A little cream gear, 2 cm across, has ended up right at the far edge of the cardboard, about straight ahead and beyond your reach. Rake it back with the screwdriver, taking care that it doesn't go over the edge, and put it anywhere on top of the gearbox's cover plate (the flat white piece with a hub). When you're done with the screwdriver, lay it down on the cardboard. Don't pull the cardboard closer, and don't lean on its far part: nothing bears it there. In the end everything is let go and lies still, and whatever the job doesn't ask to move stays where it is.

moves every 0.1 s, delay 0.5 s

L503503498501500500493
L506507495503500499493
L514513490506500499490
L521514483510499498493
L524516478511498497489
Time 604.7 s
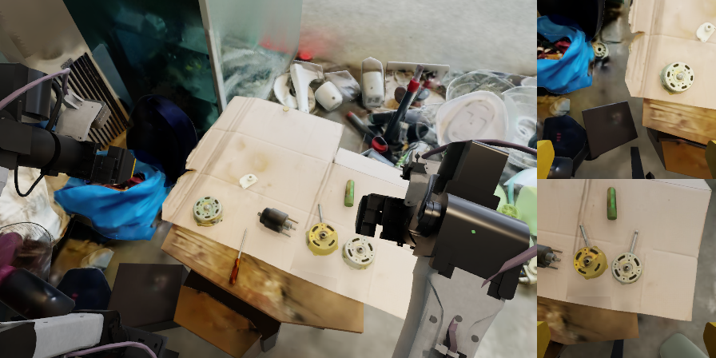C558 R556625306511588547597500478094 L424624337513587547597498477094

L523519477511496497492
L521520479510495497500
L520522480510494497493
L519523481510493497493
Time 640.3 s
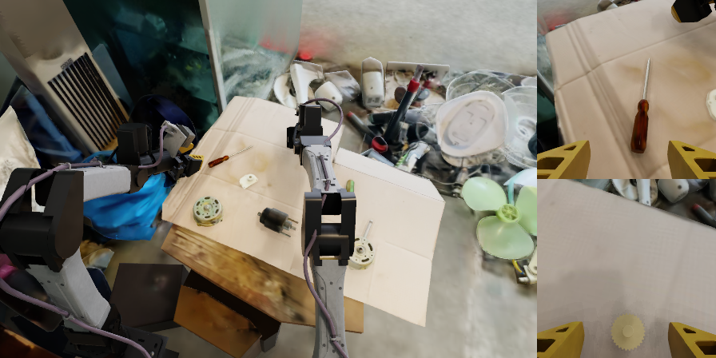C558 R527698415500568573600499501051 L451677383565547560567502426047

L488470499503493502500
L492471501504495501500
L494471502505496501500
L494469504506496501500
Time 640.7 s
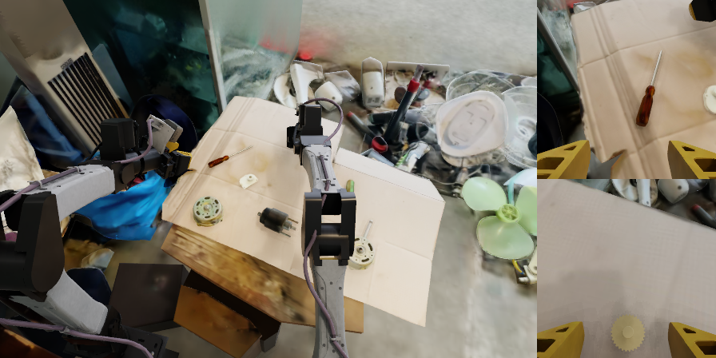C558 R527697415500568573600499501051 L444670378553556564577498437047

L494467504506496501500
L494465504507496501500
L494464506508497501500
L496465508508498500500
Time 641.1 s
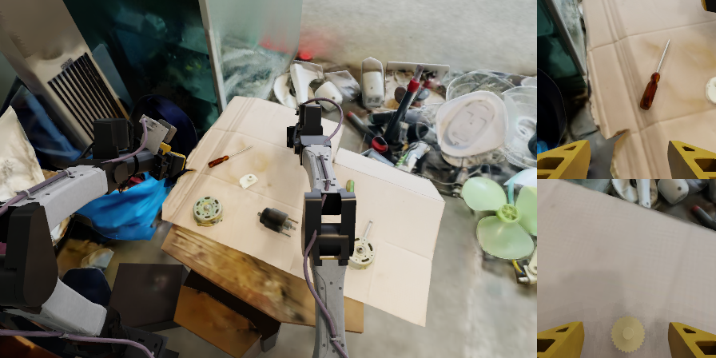C558 R527697415500568574600499501051 L441669375549560564581497441047

L498467509509499500500
L500467510509499500500
L500467510510499500500
L500467510510500500500
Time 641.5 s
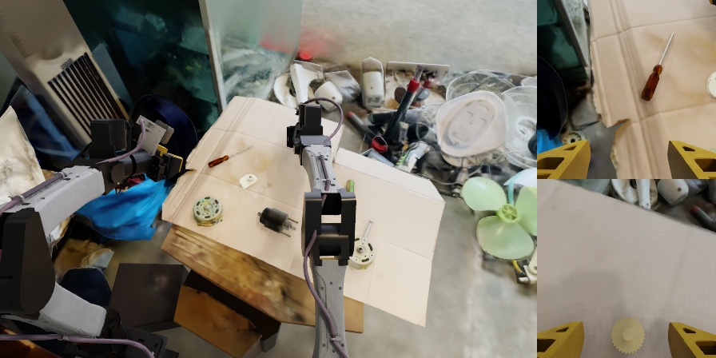C558 R527697415500567574600499501051 L439668374546562563583496444047

L501467510510500500500
L501467510510500500500
L501468510510500500500
L501467510510500500500
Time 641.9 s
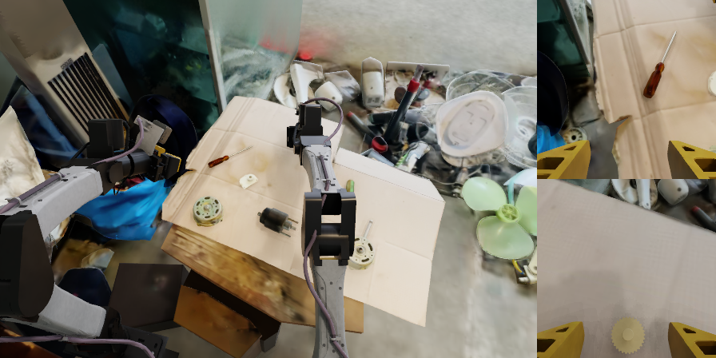C558 R527697415500568574600499501051 L438668373545563563584495445047

L501468510510500500500
R500498501 L501467510510500500500
L501468510510500500500
L501468510510500500500
L501468510510500500500
L501468510510500500500
L501468510510500500500
L501471509508501500500
R500498501 L501480506505501500500
R500498501 L501492502
R500498501
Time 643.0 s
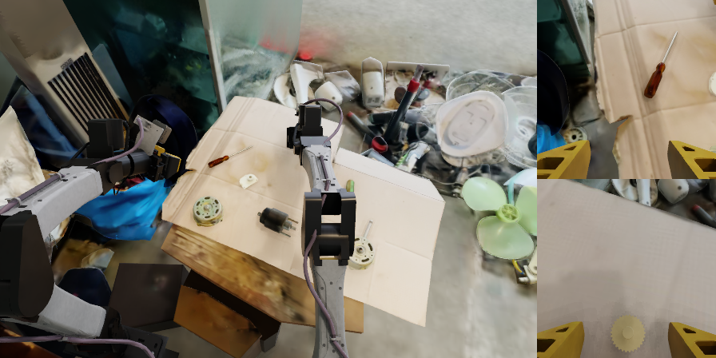C558 R527698415500568573600499501051 L438667374545562564584496446047

R500498501
hold
hold
R500498501
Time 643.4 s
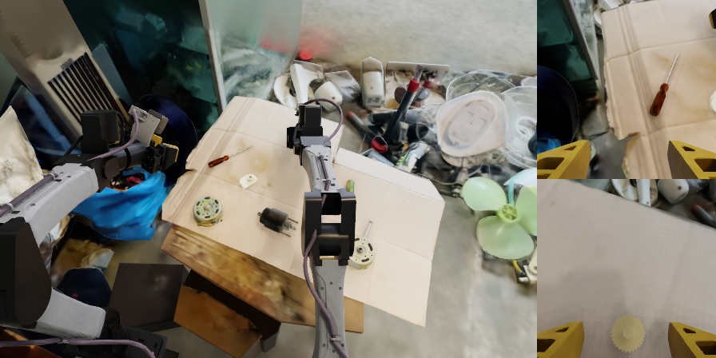C558 R527698415500568573600499501051 L438660376545557569584500446047

hold
hold
hold
hold
hold
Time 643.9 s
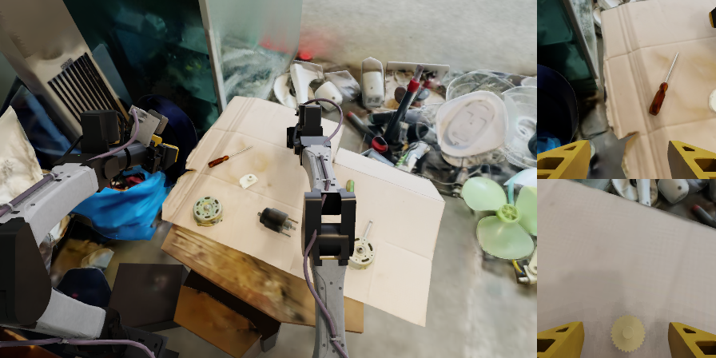C558 R527698415500568574600499501051 L438660376545558568584500446047

R500500500500500500495
R500500500500500500495
R500500500500500500492
R500501500500500500492
R500501500500500500492
R500501500500500500492
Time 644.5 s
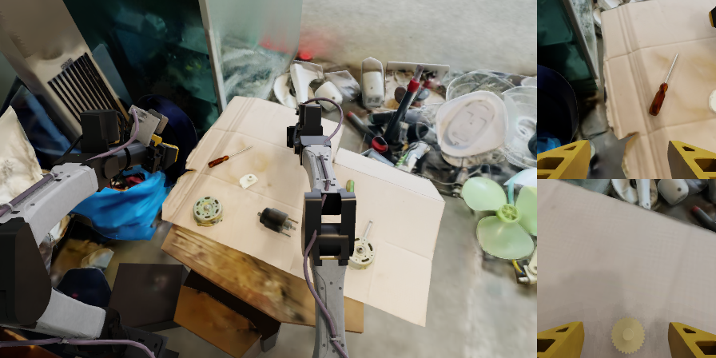C558 R527697415500567574600499501048 L438660376545558568584500446047

R500501500500500500492
R500500500500500500492
R500500500500500500492
R500500500500500500492
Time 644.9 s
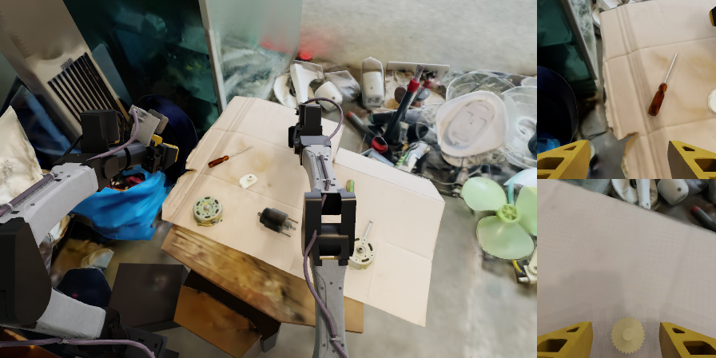C558 R527697415500567574600499501039 L438660376545558568584500445047

R500500500500500500492
R500500500500500500492
R500500500500500500492
R500501500500500500492
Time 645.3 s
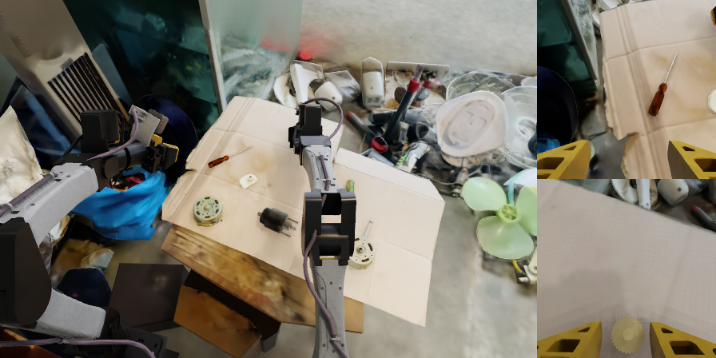C558 R527697415500567574600499501025 L438660376545558568584500445047

R500501500500500500495
R500500500500500500495
R500497501501500500506
R500493503503500500500
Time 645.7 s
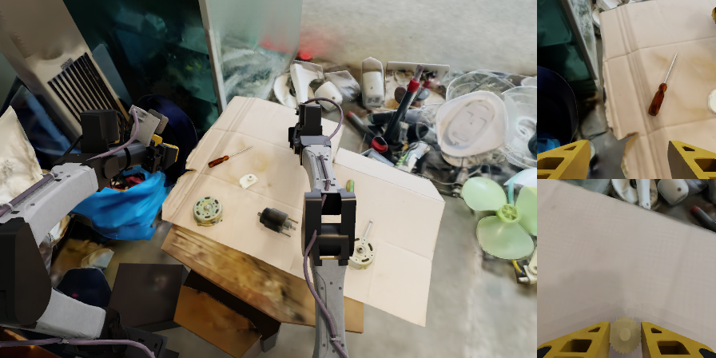C558 R527697415500567574600499501017 L438660376545558568584500445047

R500483507506500500500
R500475509509500500500
R496463506510501501500
R493453502509502501500
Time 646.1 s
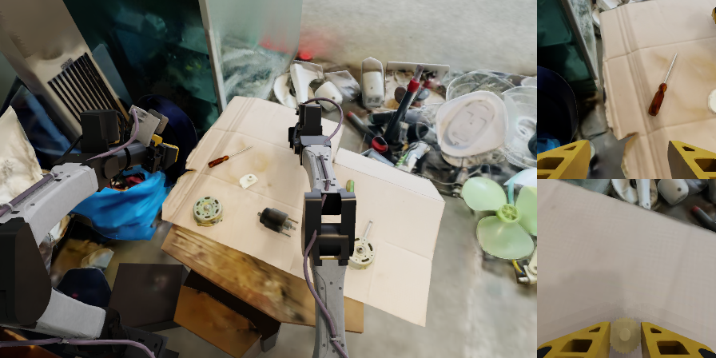C558 R527697415500567574600499501017 L438660376545558568584500445047

R485449487506504501500
R478445478506507501500
R474454470504508501500
R473467466501510501500
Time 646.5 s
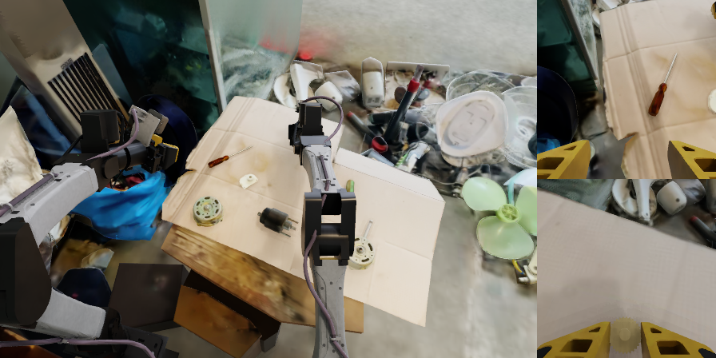C558 R527694418500562579600499501017 L438660376545558568584500445047

R478481465499510502500
R481491464498512502500
R482494464499512502500
R481492464500512501500
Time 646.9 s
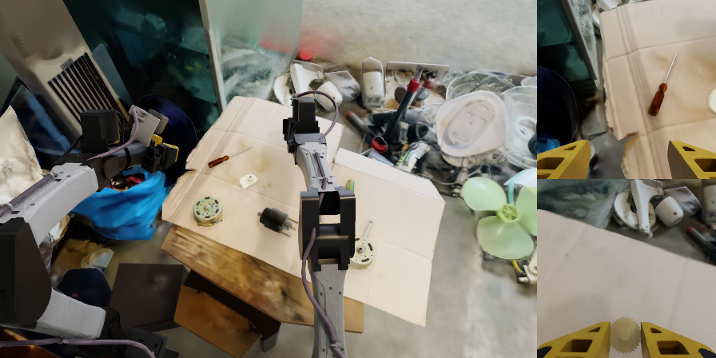C558 R520681413502558581600500498017 L438660376545558568584500445047

R488489473501510501500
R488487473501510501500
R488489469501511501500
R483492463500512501500
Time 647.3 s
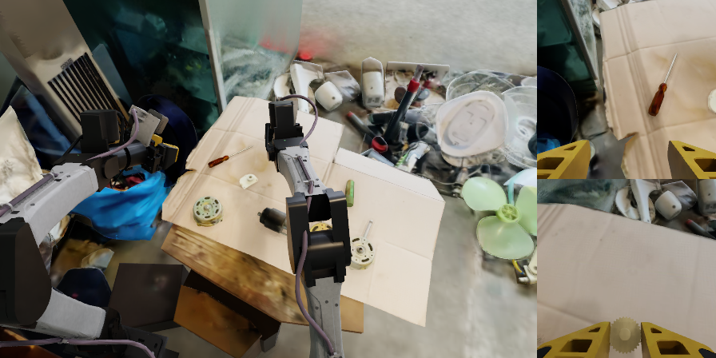C558 R510680402507562578600500491017 L438660376545558568584500445047

R487492470500510501500
R487492470500510502500
R489493468500511502500
R485494463499512501500
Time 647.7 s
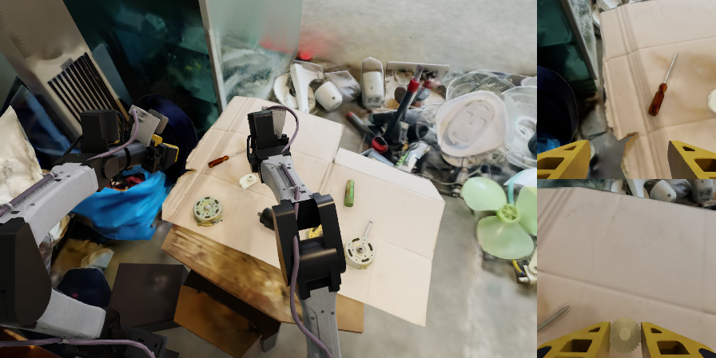C558 R503680394513563577599500483017 L438660376545558568584500445047

R488492471500510501500
R488492471501510501500
R489493468501511501500
R485494463500512501500
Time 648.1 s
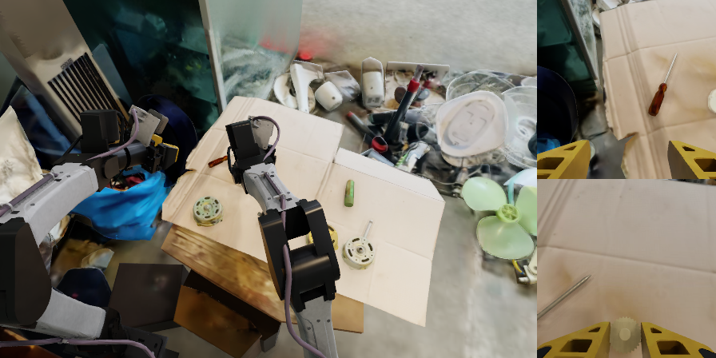C558 R496680386517565574598500478017 L438660376545558568584500445047

R489492472502510502500
R490494474503511502500
R493497475502511501500
R494498477501510501500
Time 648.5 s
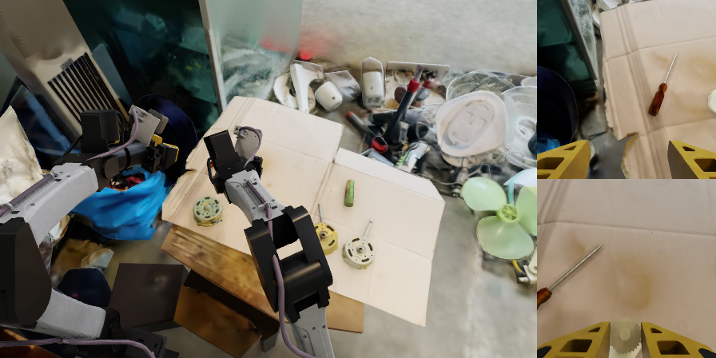C558 R488681375523567570596499471017 L438660376545558568584500445048

R496503485503508501500
R501507493503507501500
R505510496502506500500
R507515498501505499500
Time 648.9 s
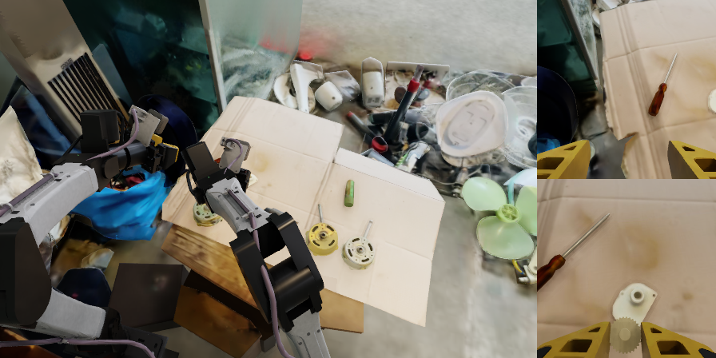C558 R481682367526569568594499465017 L438660376545558568584500445048

R507518499500504498500
R508522499499503497500
R509523499498502497500
R510522499498502497500
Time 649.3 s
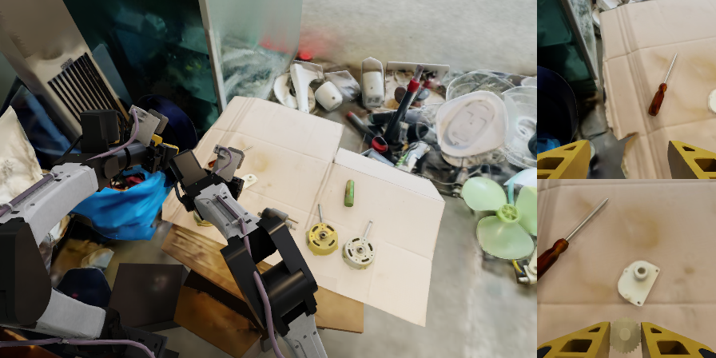C558 R478682363529569567591501460017 L438660376545558568584500445048

R511522498498502496500
R512524498497502496500
R513523497497502496500
R513521496497502496500
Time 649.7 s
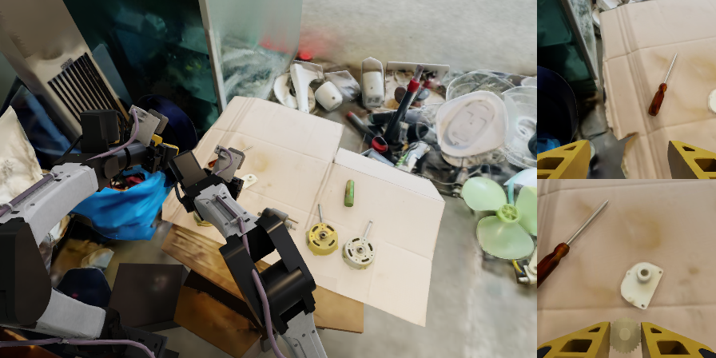C558 R477684364528568568591504458017 L438660376545558568584500445048

R513518495497502496500
R512517495497502496500
R512517495497502496500
R512517495497502496500
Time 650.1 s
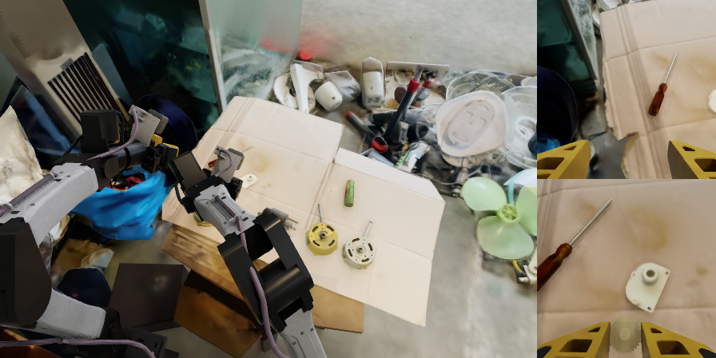C558 R477686365528567569591505458017 L438660376545558568584500445048

R512517495497502496500
R512517495497502496500
R510514496497501496500
R508508498498501497500
R506502500
R505500500
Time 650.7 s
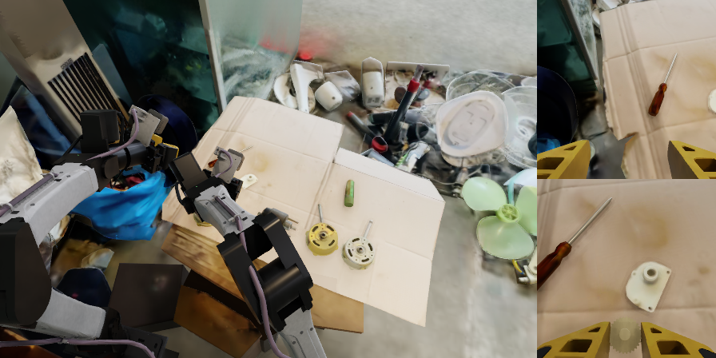C558 R477687365528567568591504458017 L438660376545558568584500445048

R504500500
R504500500
R504500500
R504500500
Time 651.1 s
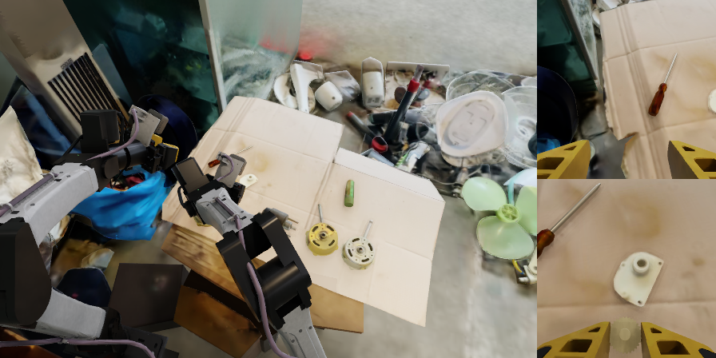C558 R478690364530568567591501458017 L438660376545558568584500445048

R504500500
R503500500
R502500500
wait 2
R503502502
R504503504
R507505510
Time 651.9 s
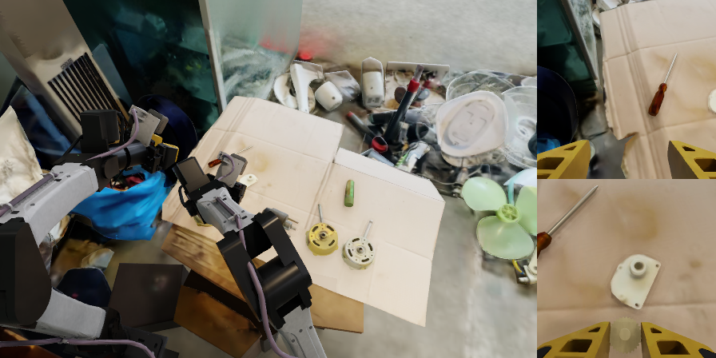C558 R479690364531568567590501457017 L438660376545558568584500445048

R508506515
R505504514
R501501515
R496497515503498503500
R495496516503498503500
R495497513502498503500
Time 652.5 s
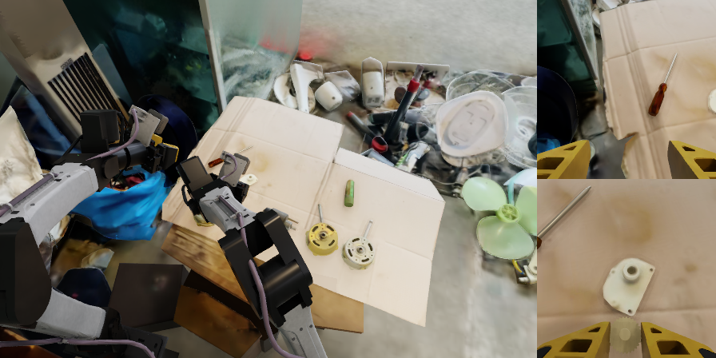C558 R482692365533568565590498456017 L438660376545558568584500445048

R494498512502498503500
R492499510502497504500
R491501509502497504500
R492502507501498503500
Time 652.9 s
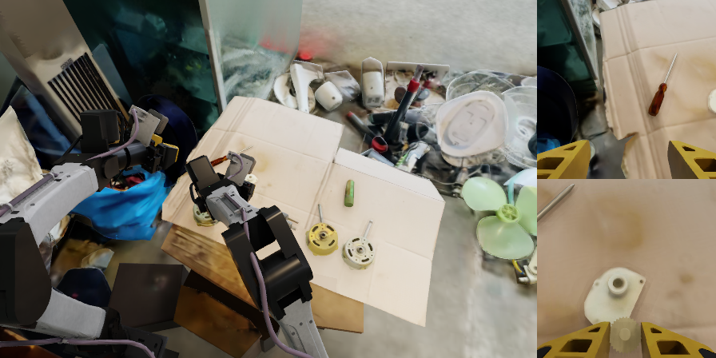C558 R485695368535568565589497455017 L438660376545558568584500445048

R493503505500498503500
R493502504500498503500
R493502504500498503500
R493502504500498503500
